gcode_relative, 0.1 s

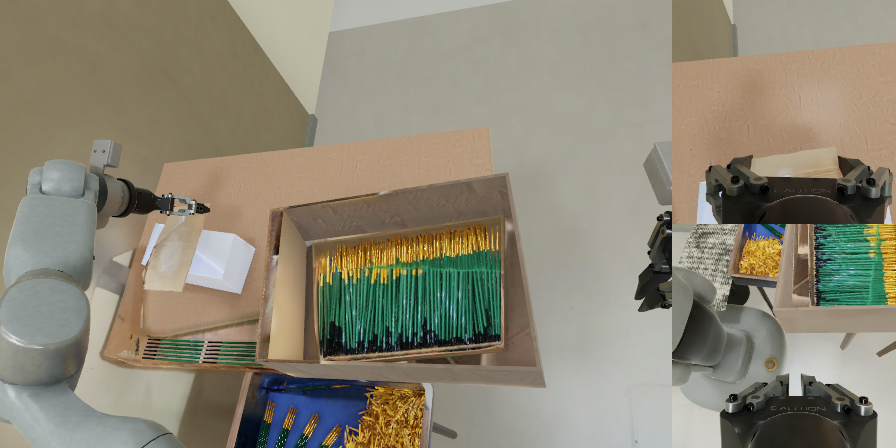R 346 -67 235, -18 31 -93, 97 20 -12, 14. L 529 721 109, 34 -1 -94, -6 -100 -1, 92. Camera 153 3 858, 38 42 -83, 18 -91 -38

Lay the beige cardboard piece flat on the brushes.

T1 G91 G1 X0.0 Y0.0 Z0.0 A0.0 B0.0 C0.0 S14.8
T2 G91 G1 X-5.7 Y-22.3 Z13.5 A0.2 B0.2 C-4.8 S81.4
